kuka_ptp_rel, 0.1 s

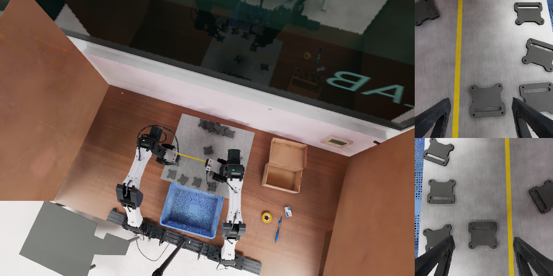R joints 15 126 127 -84 -30 -74, 407 -50 204, -2 51 -86, 100 3 -1, 63. L joints 3 120 111 -82 35 93, 405 176 179, 2 -58 -81, -100 -2 -1, 63. Camera 228 -86 1475, 25 10 -96, 31 -95 -1

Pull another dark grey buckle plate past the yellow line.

R: PTP_REL {A1 -0.43, A2 -2.06, A3 -3.98, A4 4.41, A5 0.96, A6 5.12}
R: GRIP(65.8)
L: PTP_REL {A1 -1.98, A2 0.76, A3 1.08, A4 2.87, A5 -0.22, A6 -5.48}
L: GRIP(65.2)
